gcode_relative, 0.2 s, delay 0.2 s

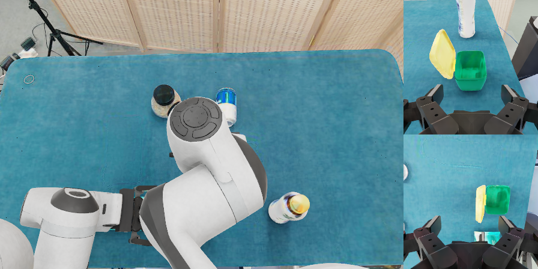R 405 30 215, 0 1 -100, -100 -9 0, 85. L 315 115 99, 4 -80 -60, -100 -6 0, 85. Camera 256 1 884, 35 5 -94, 7 -100 -3

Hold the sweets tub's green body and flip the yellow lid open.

T1 G91 G1 X0.0 Y0.0 Z0.0 A0.0 B0.0 C0.0 S84.5
T2 G91 G1 X0.0 Y0.2 Z0.3 A0.0 B0.0 C0.0 S84.8
